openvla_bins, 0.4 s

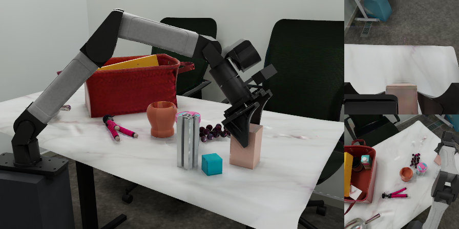R 193 58 942, 56 83 -6, -51 28 -81, 74. Camera 432, -1 -95 -32

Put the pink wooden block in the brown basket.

128 128 128 128 129 129 111
